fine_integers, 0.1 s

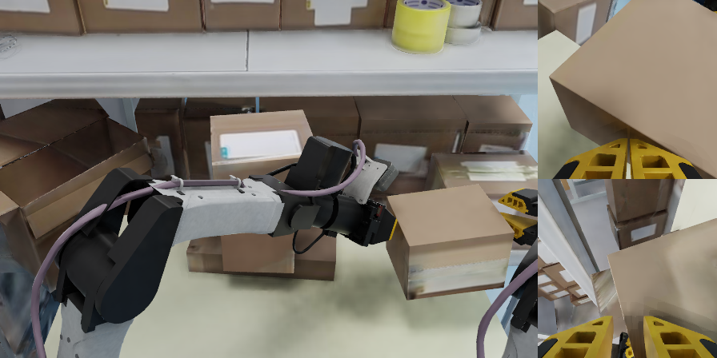R 370 -389 229, 76 60 -26, -33 2 -94, 18. L 364 -205 195, 30 -82 -49, -80 -49 34, 0. Camera -248 -24 740, 80 2 -60, 2 -100 0
37006,-38939,22855,-15734,9894,-4778,1827,36368,-20496,19482,20326,-8885,8979,0

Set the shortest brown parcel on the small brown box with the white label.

36667,-35885,28897,-15263,9512,-3979,1840,35509,-20318,27245,19216,-9103,9398,0
